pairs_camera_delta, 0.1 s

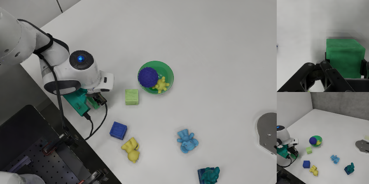R -178 28 1096, -3 37 93, -68 -69 25, 48. Camera 1082, 0 -35 -94

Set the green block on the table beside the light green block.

position x=+10 y=+1 z=+10 rotation rx=+0.1 ry=+1.3 rz=-0.6 grip=-40
